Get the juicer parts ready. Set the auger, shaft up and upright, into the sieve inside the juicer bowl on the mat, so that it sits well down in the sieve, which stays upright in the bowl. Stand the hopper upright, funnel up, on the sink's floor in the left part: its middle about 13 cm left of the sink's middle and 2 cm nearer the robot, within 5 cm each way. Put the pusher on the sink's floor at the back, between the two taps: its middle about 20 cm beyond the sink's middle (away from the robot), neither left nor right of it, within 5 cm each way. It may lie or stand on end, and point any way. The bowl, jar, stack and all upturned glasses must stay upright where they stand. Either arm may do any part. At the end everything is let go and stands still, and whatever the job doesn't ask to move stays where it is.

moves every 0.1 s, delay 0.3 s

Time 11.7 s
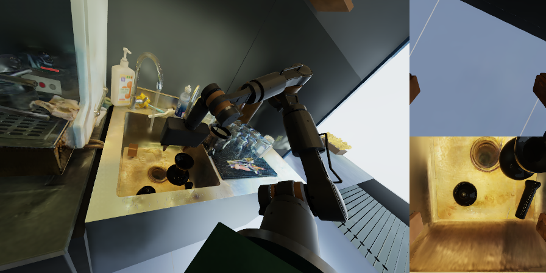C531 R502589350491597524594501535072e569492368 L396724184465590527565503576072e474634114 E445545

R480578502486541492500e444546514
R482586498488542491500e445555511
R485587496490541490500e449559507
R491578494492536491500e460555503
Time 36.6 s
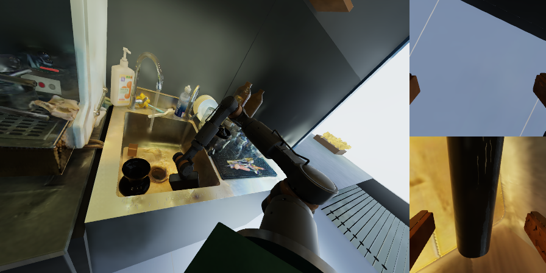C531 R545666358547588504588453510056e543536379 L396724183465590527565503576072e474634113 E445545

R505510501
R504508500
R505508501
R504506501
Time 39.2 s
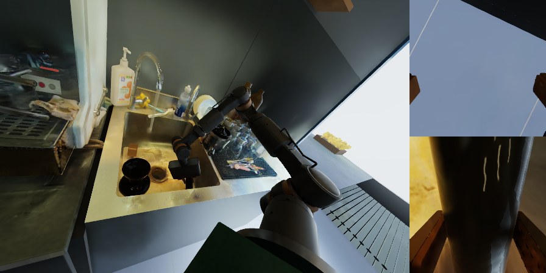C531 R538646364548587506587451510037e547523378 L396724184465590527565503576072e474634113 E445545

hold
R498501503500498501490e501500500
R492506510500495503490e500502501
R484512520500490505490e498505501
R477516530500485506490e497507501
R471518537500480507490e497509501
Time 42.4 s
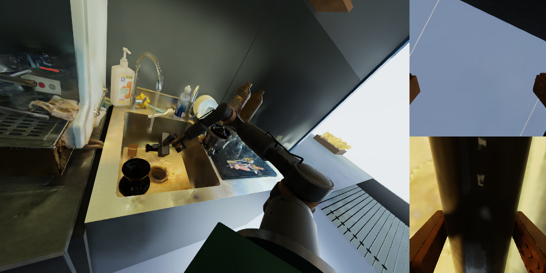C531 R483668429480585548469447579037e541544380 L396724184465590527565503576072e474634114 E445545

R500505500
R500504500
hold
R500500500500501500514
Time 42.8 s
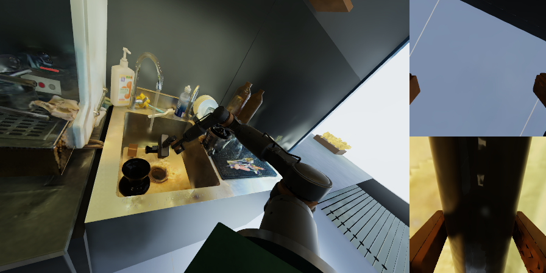C531 R483672430480585548468448579037e540548379 L396724184465590527565503576072e474634114 E445545

R500500500500501500514
R500500500500500500511
hold
hold
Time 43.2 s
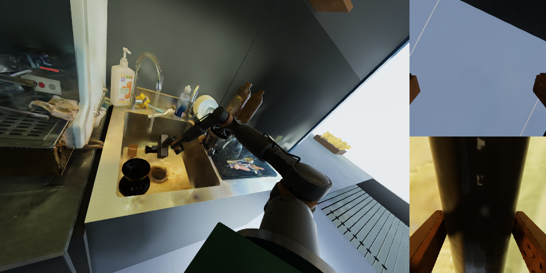C531 R482673430480585548469448579049e540548379 L396724184465590527565503576072e474634114 E445545

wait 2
R504480489
R509461478
R510455473
R510453476
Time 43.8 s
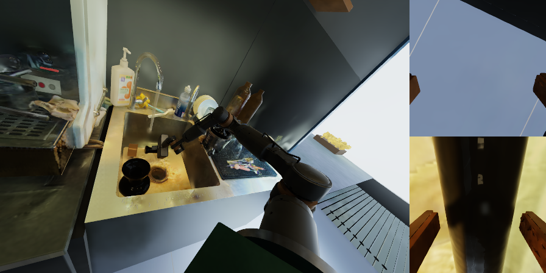C531 R483671427481586548468448579050e542544379 L396724183465590527565503576072e474634113 E445545

R509453476
R509454476
R509454476500500500506
R509454475500500500506
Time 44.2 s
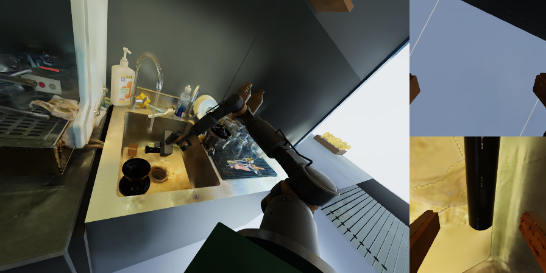C531 R487653417480585548468448579050e548529380 L396724183465590527565503576072e474634113 E445545

R509453474500500500506
R509454474
R507455474500499501506
R507454473
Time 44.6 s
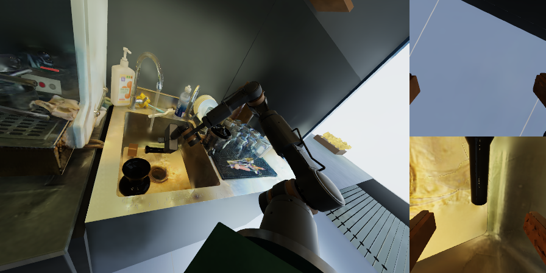C531 R492630405481585548469448580057e557511376 L396724183465590527565503576072e474634113 E445545

R507455474500500500506e515464478
R506454474e514463475
R506453473501499501506
R506454472501500501505
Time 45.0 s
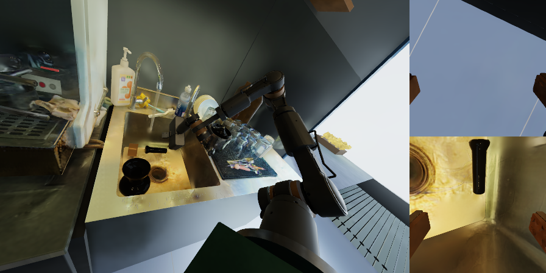C531 R495614395480586548469448580064e564499371 L396724183465590527565503576072e474634113 E445545

R503474484
R499493497
hold
hold
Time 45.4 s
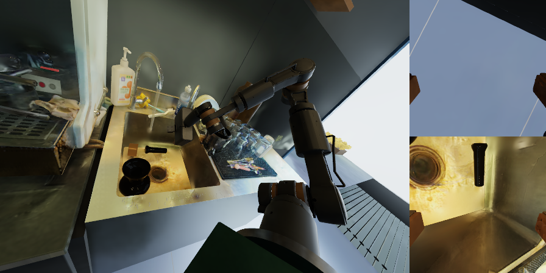C531 R498596384480585549469447579071e571486362 L396724184465590527565503576072e474634113 E445545

hold
hold
hold
hold
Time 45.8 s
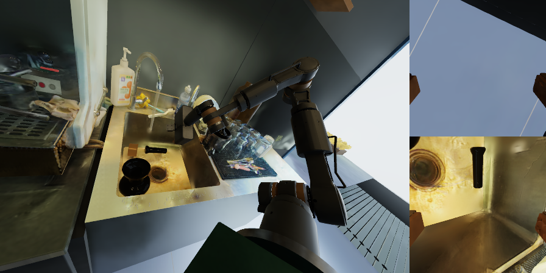C531 R498594384479585549469447579071e572485361 L396724184465590527565503576072e474634113 E445545

hold
hold
hold
hold
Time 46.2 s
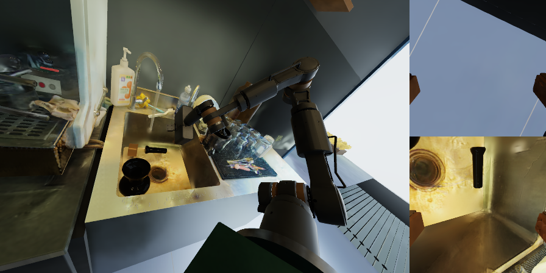C531 R498594384479585549469447579071e572485361 L396724184465590527565503576072e474634113 E445545

hold
hold
hold
hold
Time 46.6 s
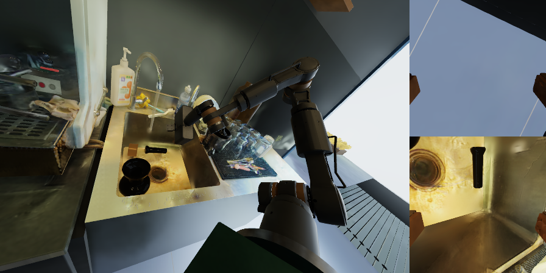C531 R498594384479585549469447579071e572485361 L396724184465590527565503576072e474634113 E445545

done
